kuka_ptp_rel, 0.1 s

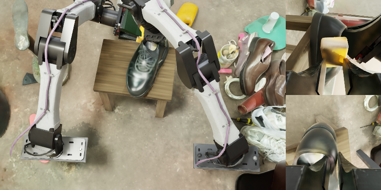R joints 36 143 128 -79 27 51, 388 -61 330, 21 -41 -89, -28 -90 34, 14. L joints -11 144 101 -30 77 -16, 409 27 338, -13 -97 -22, -4 -22 97, 30. Camera -115 -15 1292, 30 2 -95, 5 -100 0

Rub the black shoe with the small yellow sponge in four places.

R: GRIP(0.0)
L: GRIP(17.9)
